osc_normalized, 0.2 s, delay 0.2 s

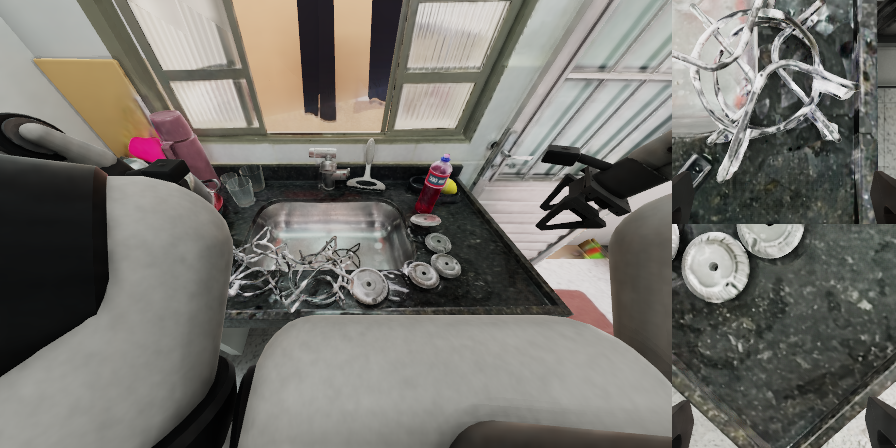R 352 -388 220, 20 25 -95, 74 -68 -2, 81. L 321 354 217, -1 -43 -90, -100 1 0, 80. Base. Camera 64 58 488, 69 -1 -72, 0 -100 1

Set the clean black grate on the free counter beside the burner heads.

[0.024, 0.070, -0.025, 0.001, 0.035, -0.043, -0.80, 0.000, 0.000, 0.000, 0.000, 0.000, 0.000, -0.77, 0.002, 0.002, 0.000]
